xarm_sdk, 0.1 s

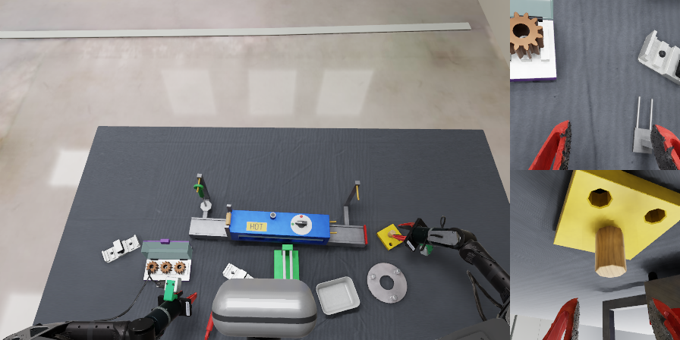R 446 -490 78, 37 44 -82, -77 64 -1, 42. L 229 242 125, 53 -30 -79, -15 -95 26, 45. Camera 62 -3 1261, 48 2 -88, -1 -100 -2
right.set_servo_cartesian([445.6, -490.3, 78.4, -179.6, 35.2, -129.4])
right.set_gripper_position(394)
left.set_servo_cartesian([228.6, 242.1, 125.1, 162.0, -33.8, 1.0])
left.set_gripper_position(424)

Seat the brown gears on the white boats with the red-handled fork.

right.set_servo_cartesian([445.7, -490.3, 78.4, -179.6, 35.2, -129.4])
right.set_gripper_position(401)
left.set_servo_cartesian([201.5, 218.6, 104.0, 158.3, -33.9, 0.6])
left.set_gripper_position(430)
